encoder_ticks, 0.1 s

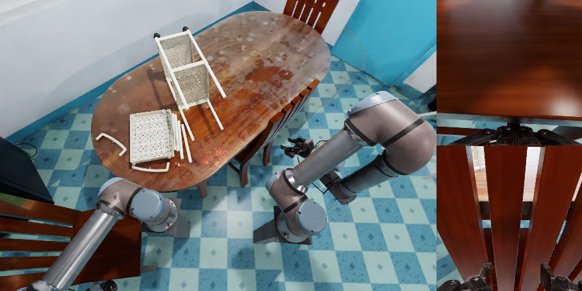R joints 35 -54 146 -163 -32 69, 455 -326 -40, 59 63 -50, 73 -68 -1, 64. L joints 71 -169 -96 -35 73 -25, -317 633 -409, 55 13 -83, 22 -98 0, 0. Camera -146 44 1021, 46 2 -89, 7 -100 2
2451,1431,3715,191,1687,2830,64,2861,123,951,1646,2876,1761,0

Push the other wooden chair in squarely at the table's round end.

2451,1431,3715,191,1687,2830,63,2861,126,944,1641,2881,1765,0
